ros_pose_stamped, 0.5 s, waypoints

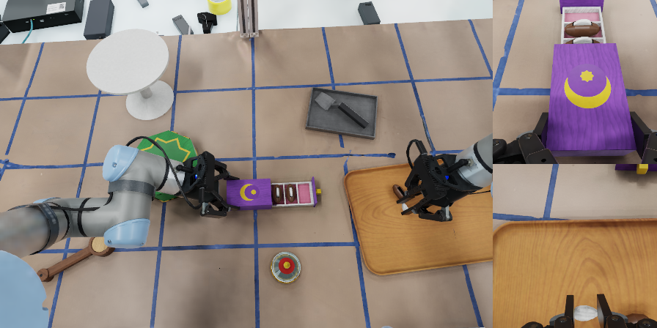R 385 -354 66, -12 36 -92, 99 15 -8, 23. L 440 44 29, 0 -71 -71, -100 -1 0, 71. Camera 180 -19 796, 41 4 -91, -2 -100 -5
right_pose: {position: {x: 0.3848, y: -0.3536, z: 0.0664}, orientation: {x: -0.645, y: -0.739, z: -0.096, w: 0.169}}
right_gripper: {position: 0.0227}
left_pose: {position: {x: 0.4398, y: 0.0443, z: 0.0292}, orientation: {x: 0.656, y: -0.651, z: 0.271, w: 0.270}}
left_gripper: {position: 0.0712}

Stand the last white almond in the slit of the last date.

right_pose: {position: {x: 0.4605, y: -0.4212, z: 0.0662}, orientation: {x: -0.457, y: -0.725, z: -0.269, w: 0.439}}
right_gripper: {position: 0.0222}
left_pose: {position: {x: 0.4398, y: 0.0442, z: 0.0293}, orientation: {x: 0.656, y: -0.651, z: 0.271, w: 0.270}}
left_gripper: {position: 0.0516}
